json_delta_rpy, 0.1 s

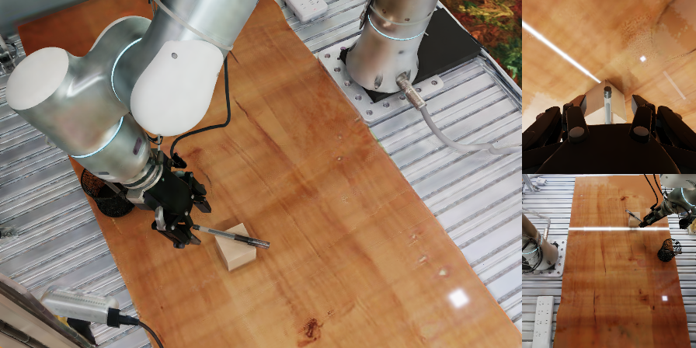R 544 182 79, -31 29 -91, -68 -73 0, 56. Camera 633 544 995, -23 -39 -89, -88 48 2

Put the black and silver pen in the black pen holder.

{"arm": {"position": {"x": -0.2, "y": 0.0, "z": -0.4}, "grip": 0.57}}
